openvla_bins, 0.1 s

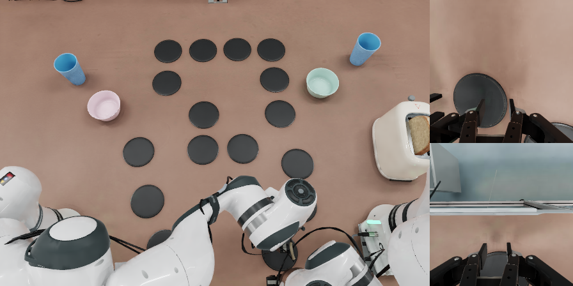R 212 406 914, 2 31 95, -100 3 1, 36. L 195 294 955, 2 53 85, -1 -85 53, 42. Camera 1032, -2 -36 -93

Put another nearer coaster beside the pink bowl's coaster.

128 128 128 128 128 128 103 128 128 128 128 128 128 121
